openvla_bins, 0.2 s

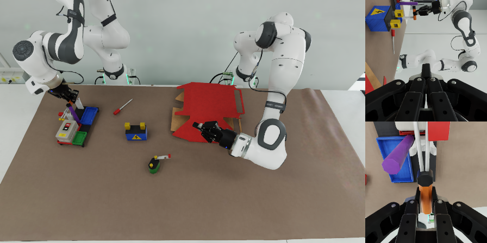R -522 -100 1013, -2 39 92, -99 -13 4, 19. L 54 15 871, -89 -39 24, 4 -60 -80, 1. Camera 891, 4 -60 -80

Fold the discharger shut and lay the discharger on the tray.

128 133 135 127 128 128 1 128 128 128 128 128 128 2
